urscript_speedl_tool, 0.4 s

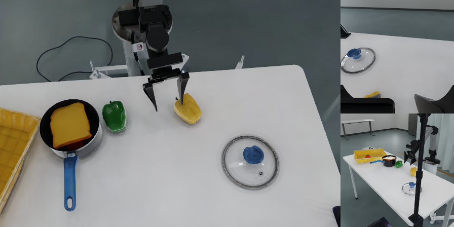R 4 861 508, 24 48 -85, -96 1 -27, 74. Camera 971, 1 87 48, 100 -1 0

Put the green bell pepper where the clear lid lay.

speedl(in_tool([-0.043, 0.105, -0.079, -0.11, 0.05, 0.07]), a=5)
rq_move(1)
